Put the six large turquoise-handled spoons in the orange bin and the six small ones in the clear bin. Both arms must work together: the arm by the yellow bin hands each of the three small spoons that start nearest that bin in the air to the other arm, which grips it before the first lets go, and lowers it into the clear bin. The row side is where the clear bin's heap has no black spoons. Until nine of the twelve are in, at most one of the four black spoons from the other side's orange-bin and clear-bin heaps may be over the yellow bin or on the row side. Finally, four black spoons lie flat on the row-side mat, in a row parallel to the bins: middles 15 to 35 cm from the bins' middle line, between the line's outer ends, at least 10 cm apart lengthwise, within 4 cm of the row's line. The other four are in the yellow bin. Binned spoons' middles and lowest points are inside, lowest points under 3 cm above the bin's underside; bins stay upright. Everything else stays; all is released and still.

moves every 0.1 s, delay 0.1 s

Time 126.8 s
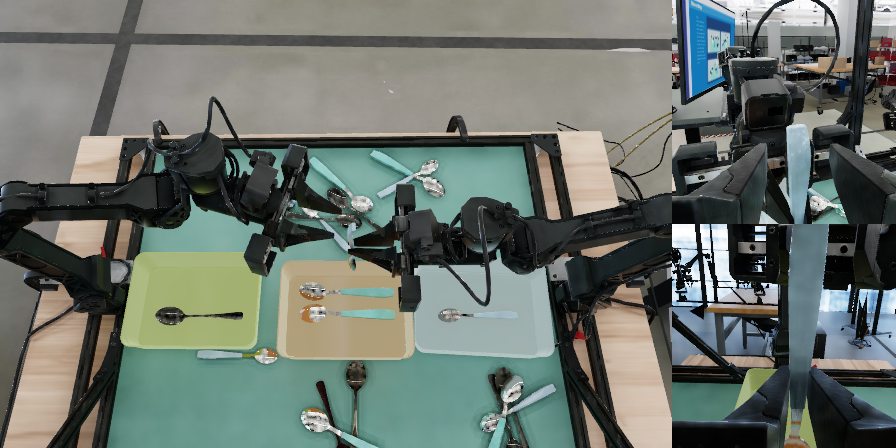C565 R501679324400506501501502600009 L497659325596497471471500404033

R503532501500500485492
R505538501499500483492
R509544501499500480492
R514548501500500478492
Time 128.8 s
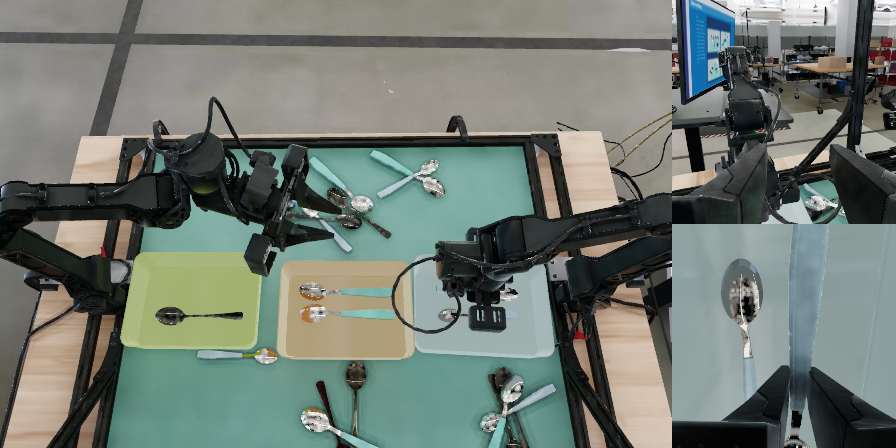C565 R563739325499600500509500600009 L497659325596497471471500404033

R505500500
hold
hold
hold
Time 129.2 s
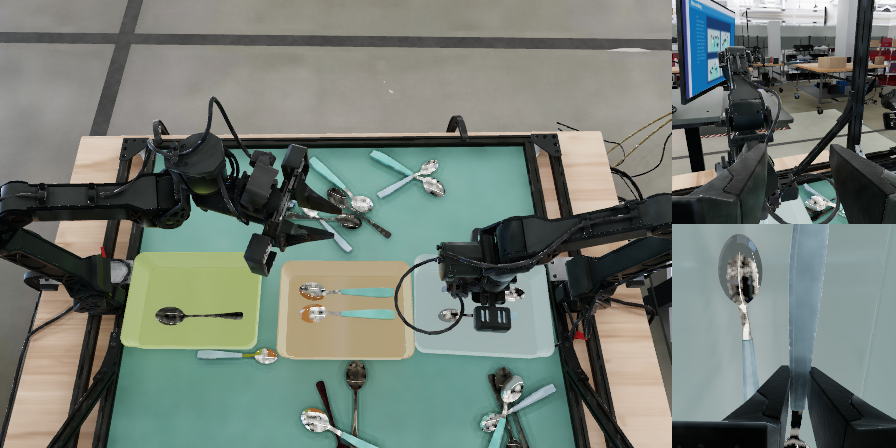C565 R565739324501600500509500600009 L497659325596497471471500404033

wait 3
R498509500
R497529500
R498543500
R500537500
R501517501
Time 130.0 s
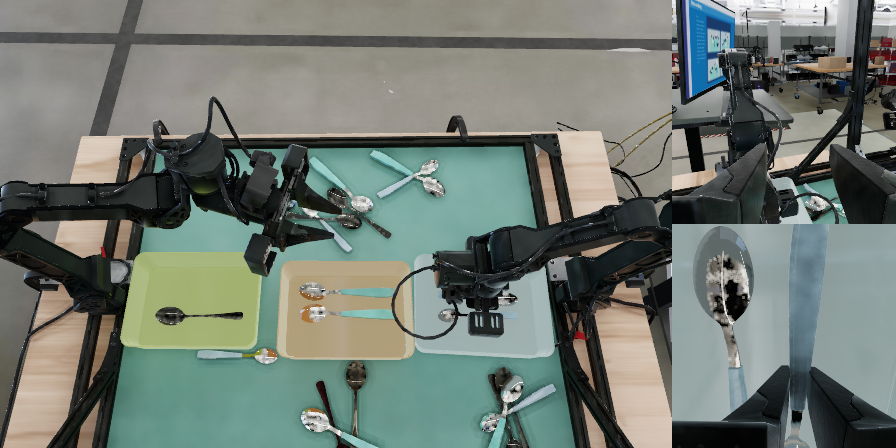C565 R564751324500600500509500600009 L497659325596497471471500404033

R499506500
R501505500
R500503500
R500502500
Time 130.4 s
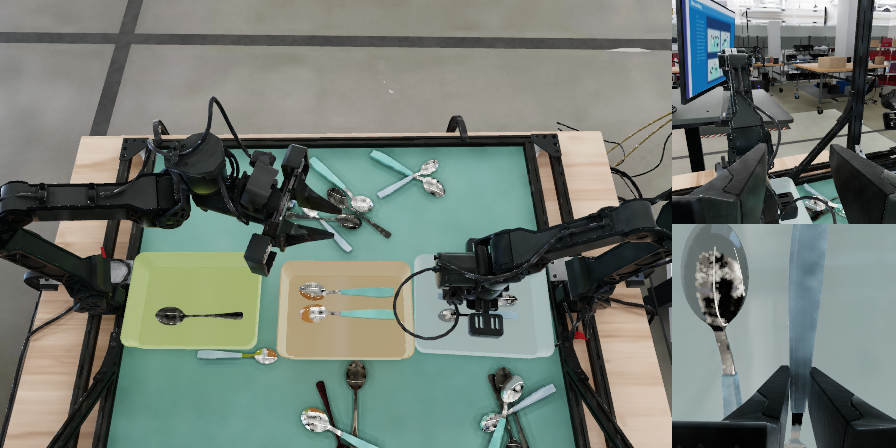C565 R565751324500600500509500600009 L497659325596497471471499404033

R500502500
R500502500
R500502500
R500502500
R500502500
R500502500
R500502500
R500502500
R500502500
R500502500500500499520
R500502500500500500520
R499502499499500500516
R500503497
R499502497
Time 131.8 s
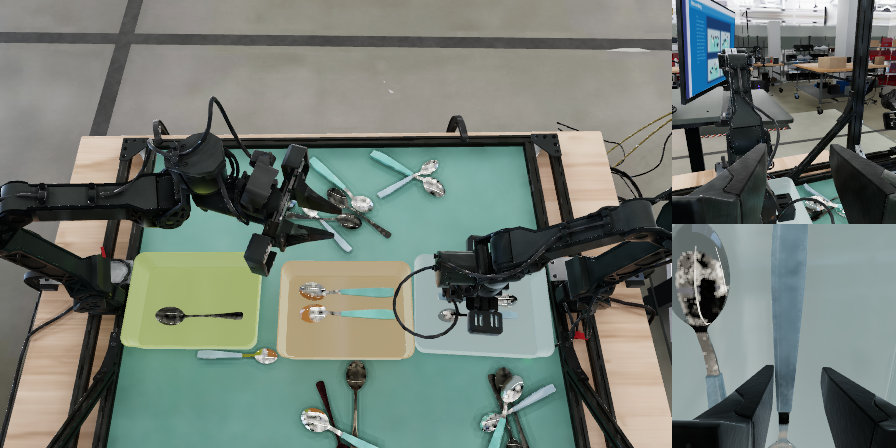C565 R565751326500600503510497599024 L497659325596497471471499404033

R500502497
R499502497
R499496497
R500490497
R499493497
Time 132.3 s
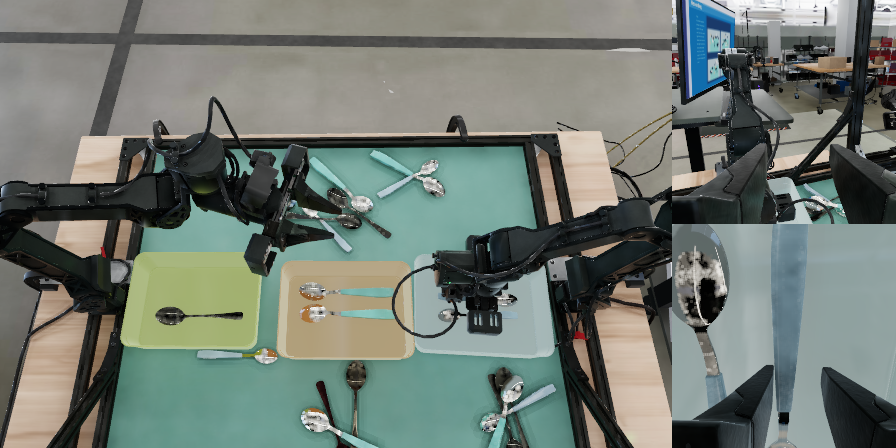C565 R564750325501600500509499600027 L497659325596497471471499404033

R500491498
R501488500
R499490500
R500490500
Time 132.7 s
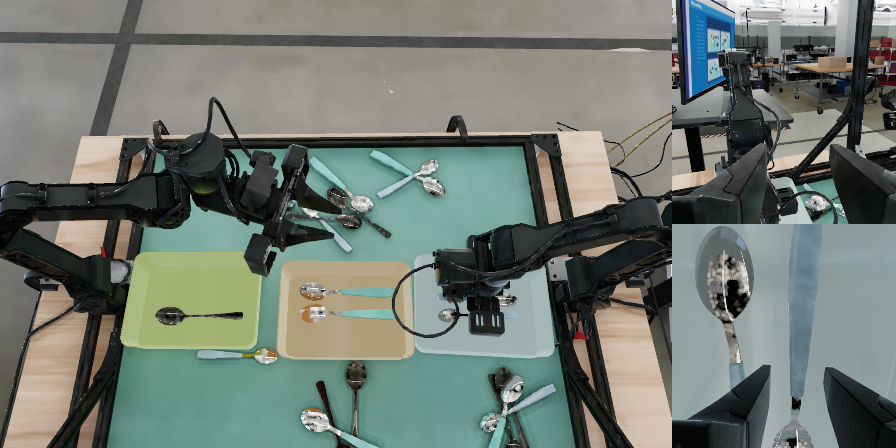C565 R565747324502600499509501600027 L497659325596497471471499404033

R499487500
R499490500
R500491500
R499488500
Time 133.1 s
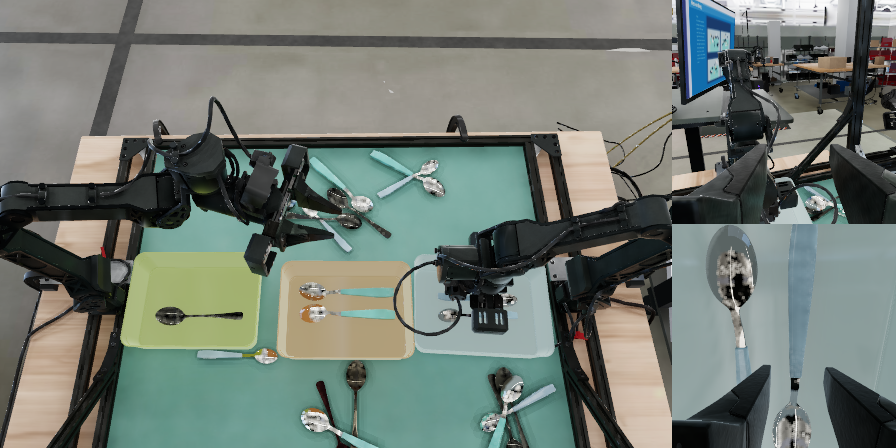C565 R564743324501600499509501600027 L497659325596497471471499404033

R499490500
R500490500
R500487500
R499490500
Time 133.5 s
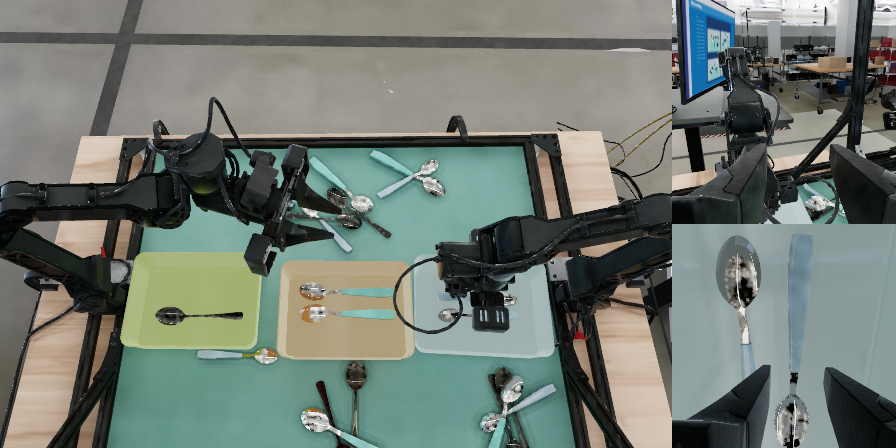C565 R564738324501600499509501600027 L497659325596497471471499404033

R500491500
R499488500
R500490500
R500490500
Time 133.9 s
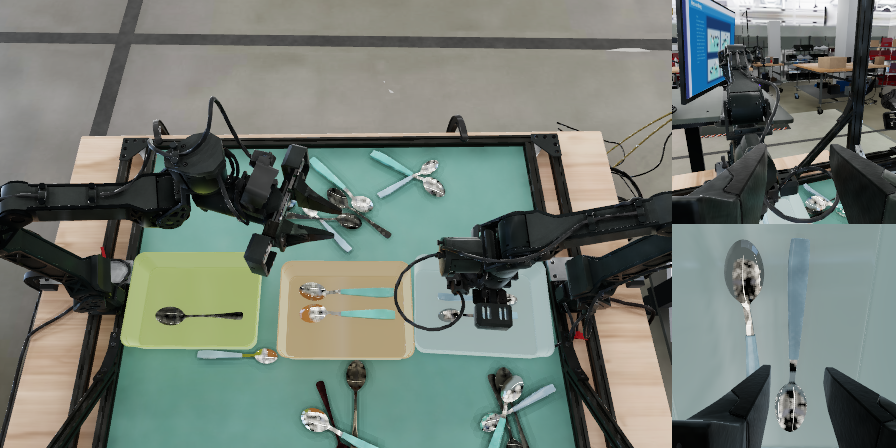C565 R565734324502600499509501600027 L497659325596497471471499404033

R500487500
R500490500
R500497500
hold
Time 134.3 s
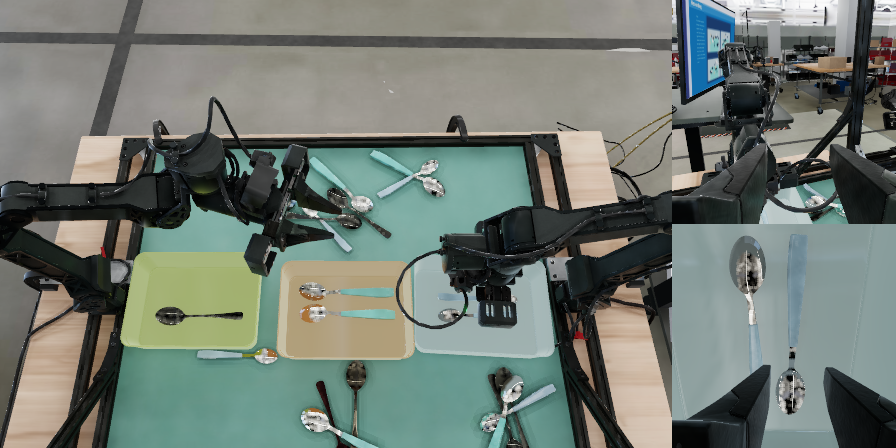C565 R565731324501600499509501600027 L497659325596497471471499404033

hold
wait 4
L502502501501500501500
L506505506502499503500
L511509513504496505500
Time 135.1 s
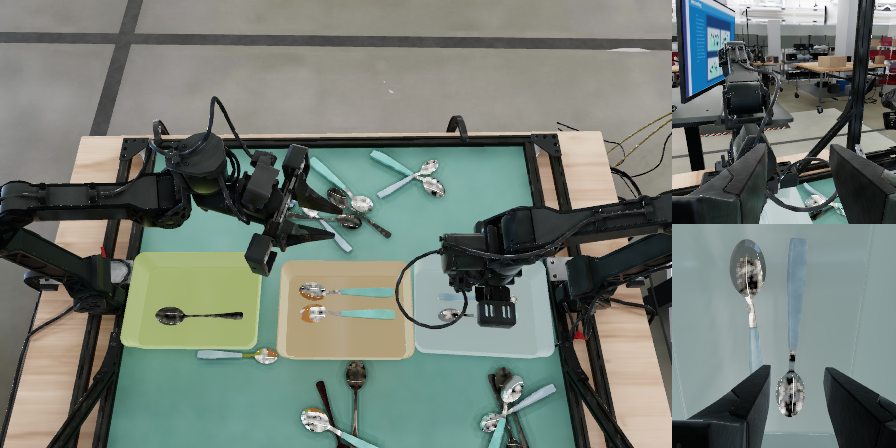C565 R564731324501600499509501600027 L498660326596499471471500404033

L516515520508494507500
L521520526510493509500
L523526531512493511500
L523532537513492514500
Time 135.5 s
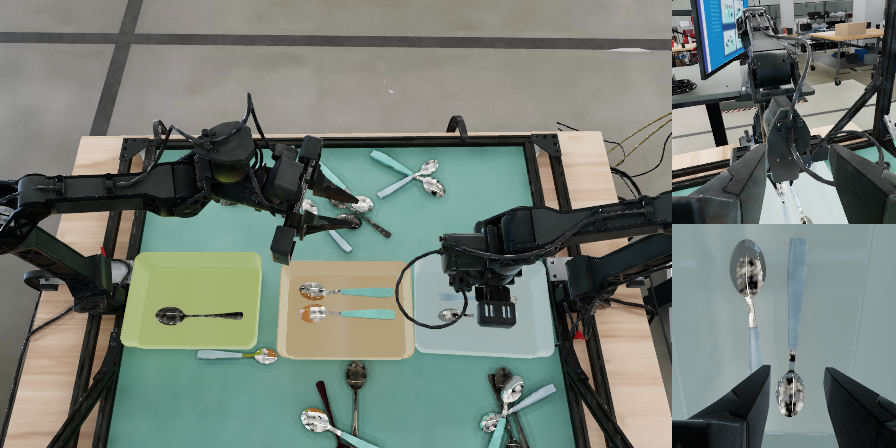C565 R564731324501600499509501600027 L505669335597514480479509403033

L522537541515493516500
L519542544516494518500
L515546546517495520500
L509548547516497522500
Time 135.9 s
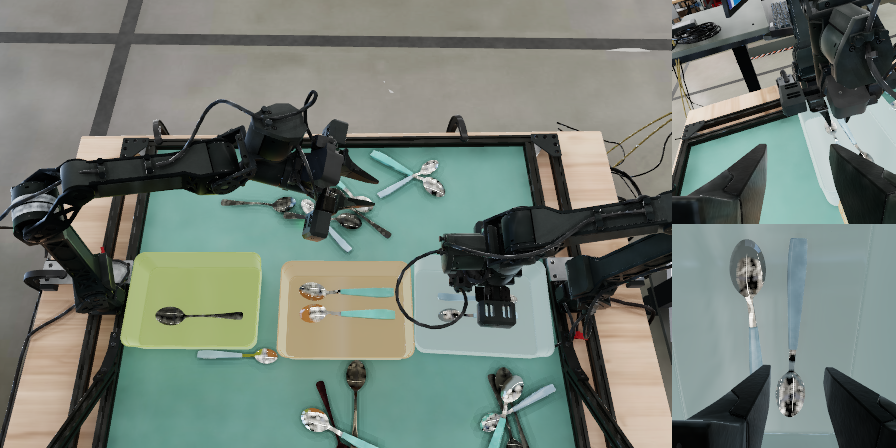C565 R564731324501600499509501600027 L513685353591541494482525405033

L503550548516499524500
L497552546515501525500
L491551544514503525500
L485551541512505525500
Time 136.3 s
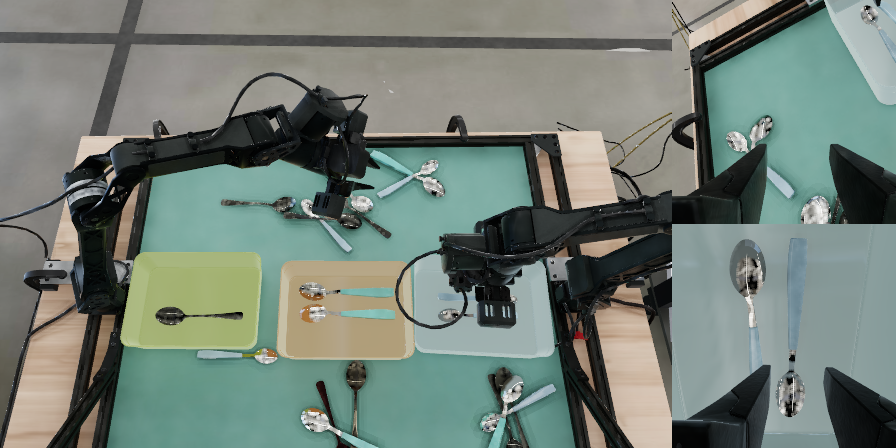C565 R564731324501600499509501600027 L512706371572570505470537412033

L481548537510507525500
L478544533508508524500
L475539528506509523500
L474535525504509521500
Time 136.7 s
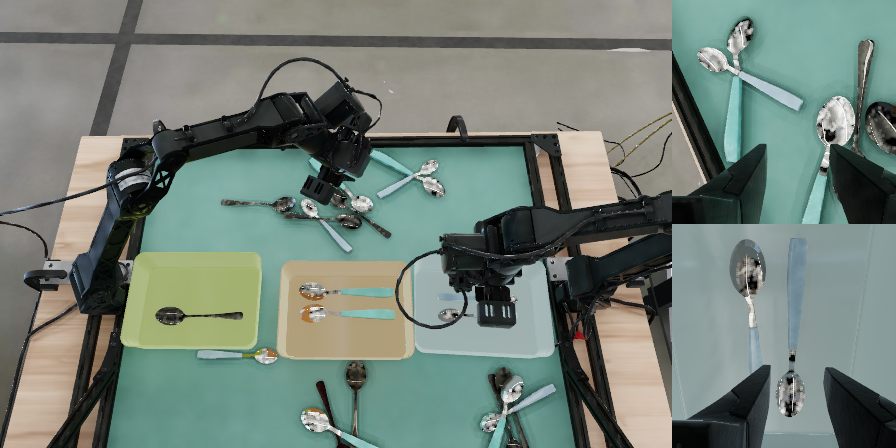C565 R564731324501600499509501600027 L503725385545589507448532421033

L475530521502508518500
L478524516501508515500
L481519512501507512500
L486513508500506509500
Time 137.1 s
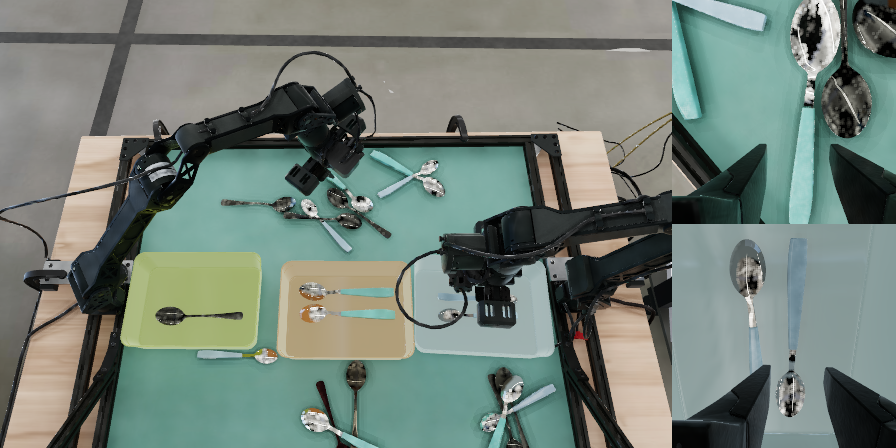C565 R564731324501600499509501600027 L494735391525597505434520428033

L492507504500503505500
L497502502
hold
hold
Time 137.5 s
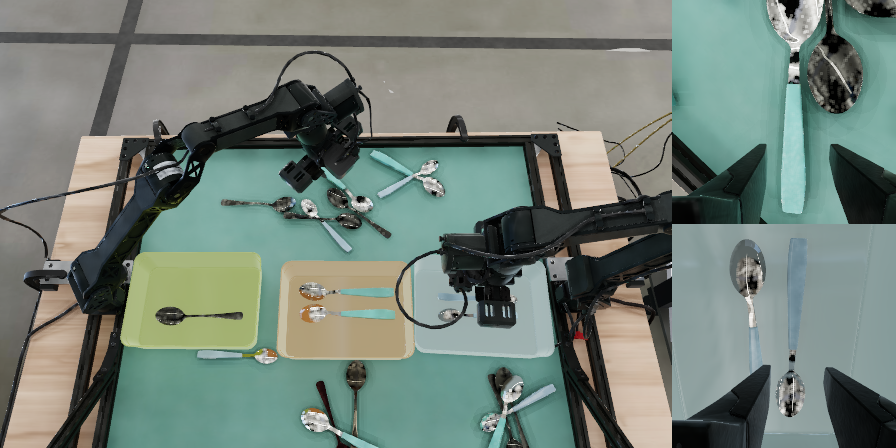C565 R564731324501600499509501600027 L492737393521598504431517430033

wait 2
L501505502501500501500
L502510503502500502500
L501509502
L501508502502500502500
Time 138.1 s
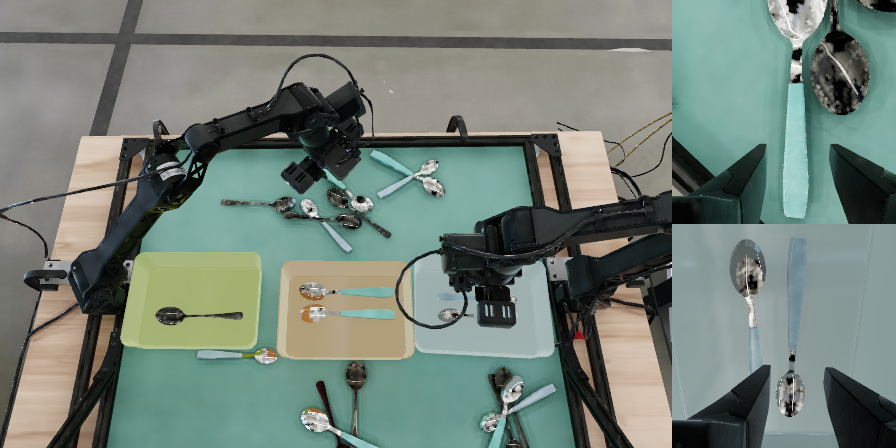C565 R564731324501600499509501600027 L492740393519598506430517431033

L502508502
L502509502502500502500
L501508502
L501507502502499501500
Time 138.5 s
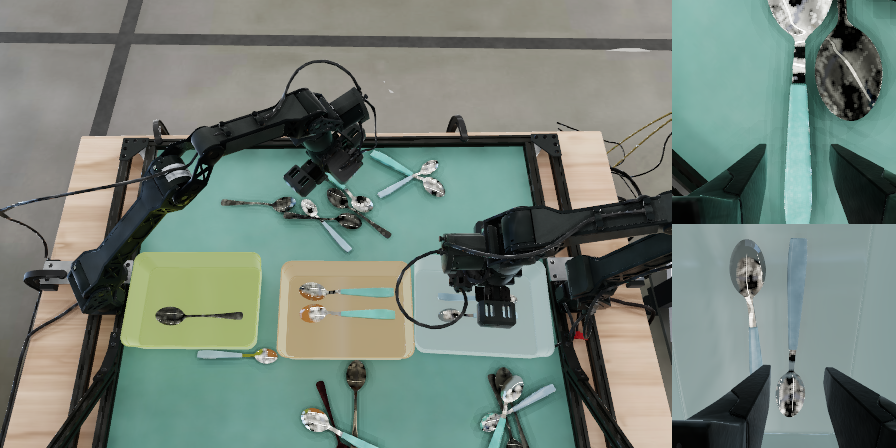C565 R564731324501600499509501600027 L493743394517598508430517431033

L501507501502499502500
L500505501
L500503501
L500504500501500501500
